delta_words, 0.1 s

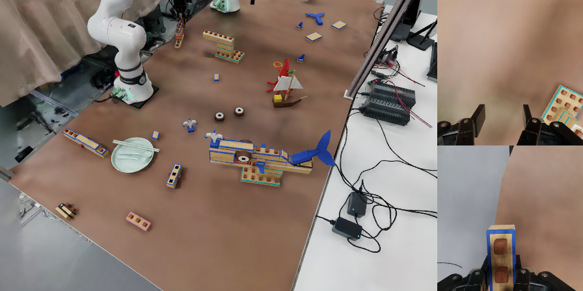R -250 834 1581, 0 100 0, 99 0 -11, 32. L 187 654 1470, 0 100 1, -3 1 -100, 52. Camera 901, -1 82 57, 100 1 0

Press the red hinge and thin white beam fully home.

R right 13 up 63 near 12 ccw 3 close 32 L right 0 open 1
